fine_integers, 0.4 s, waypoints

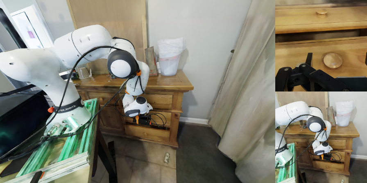R 442 111 -346, 13 36 -92, -83 55 10, 87. Camera 247 -493 299, 24 86 -46, 94 -32 -10
44162,11065,-34623,-13178,25044,3848,8740

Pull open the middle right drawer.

46782,16158,-39393,-13193,25046,3922,8740
